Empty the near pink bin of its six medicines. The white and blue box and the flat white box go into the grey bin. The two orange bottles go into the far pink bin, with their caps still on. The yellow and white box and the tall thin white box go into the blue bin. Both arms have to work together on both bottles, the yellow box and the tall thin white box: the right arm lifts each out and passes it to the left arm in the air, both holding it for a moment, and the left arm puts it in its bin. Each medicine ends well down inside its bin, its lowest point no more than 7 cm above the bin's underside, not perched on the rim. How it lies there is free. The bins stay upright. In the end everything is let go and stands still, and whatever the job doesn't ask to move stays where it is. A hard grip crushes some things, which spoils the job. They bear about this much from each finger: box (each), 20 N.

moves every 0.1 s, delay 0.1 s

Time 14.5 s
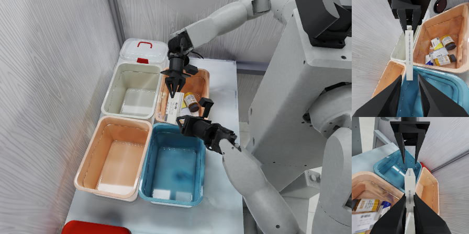C557 R501694395493544411423440477012e597665501 L508695372444548567578559523036e601716262

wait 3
L492505506501501501500
L486509512502502501500
L487509510
L489504509e499506516
L490503509e500506517
L491505510
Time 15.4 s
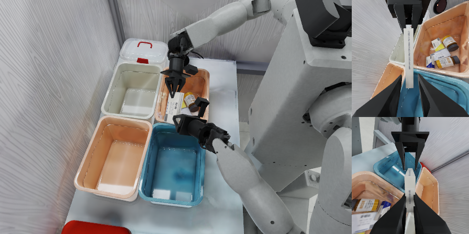C557 R501694395493544411423440477012e597665501 L503698377445546569578559522036e600718266

L492506508
L494503505
L495502505
L495502505
L494503505e501503511
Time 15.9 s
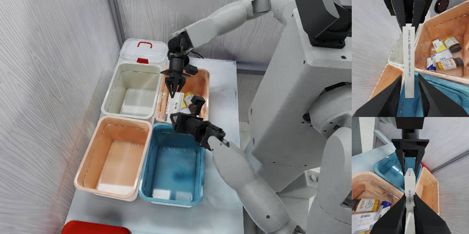C557 R501694395493544411423440477012e597665501 L501700379445547569578558522036e599719270

L493503505e501503512
L496502505
L497501502501500500495
L498501500500500500495
L498502500500499500492
